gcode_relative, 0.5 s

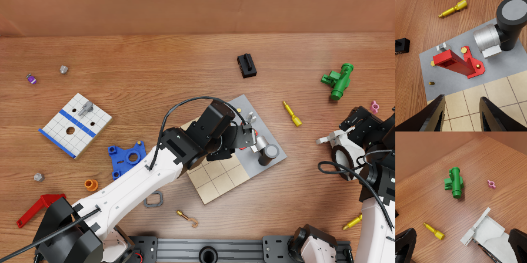R 286 -384 262, 74 -35 -58, -53 -83 -18, 94. L 282 -52 176, 37 -50 -78, -93 -17 -33, 35. Camera 25 33 888, 36 0 -93, 0 -100 0

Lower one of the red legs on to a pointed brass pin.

T1 G91 G1 X0.0 Y-0.2 Z2.0 A-0.1 B-0.2 C0.0 S93.6
T2 G91 G1 X-9.0 Y3.1 Z-5.2 A-1.7 B-15.2 C-12.4 S35.3
